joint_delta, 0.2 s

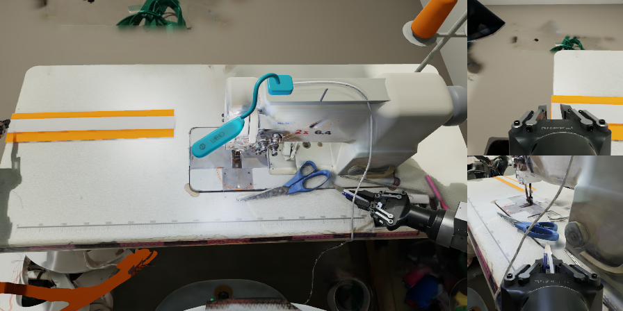R joints -96 56 49 89 13 9 -65, 320 -306 16, 52 71 -47, 81 -59 0, 16. L joints 79 -25 -21 -83 -69 23 -4, 533 543 35, 71 5 -70, 6 -100 0, 24. Camera 99 26 756, 41 -6 -91, -5 -100 5

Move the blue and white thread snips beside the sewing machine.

R486493517505510500491488 L500500500500500500500501
